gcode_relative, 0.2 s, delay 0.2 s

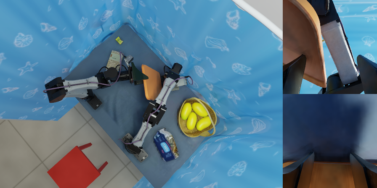R 431 -60 14, 8 -6 -100, -56 -83 0, 60. L 320 19 280, 83 -56 0, 1 1 100, 85. Camera 137 -149 1356, 10 11 -99, 74 -67 0

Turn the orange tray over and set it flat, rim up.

T1 G91 G1 X0.0 Y0.0 Z0.0 A0.0 B0.0 C0.0 S60.5
T2 G91 G1 X1.6 Y-0.7 Z2.7 A2.7 B4.2 C0.0 S75.8
